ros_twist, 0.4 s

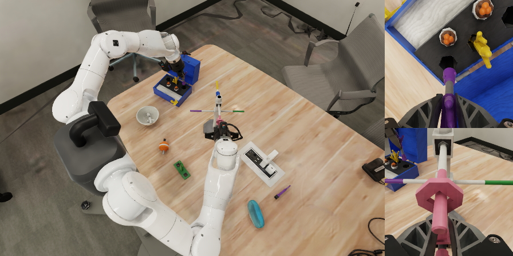R 482 -78 213, 51 69 -52, 80 -60 0, 12. L 572 336 150, 25 -8 -97, 36 93 1, 13. Camera 44 -447 1146, 31 41 -86, 79 -61 0

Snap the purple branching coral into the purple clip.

right_twist: {linear: {x: 0.003, y: -0.001, z: 0.001}, angular: {x: 0.01, y: 0.00, z: 0.01}}
right_gripper: {position: 0.032}
left_twist: {linear: {x: 0.000, y: 0.000, z: 0.000}, angular: {x: 0.00, y: 0.00, z: 0.00}}
left_gripper: {position: 0.007}
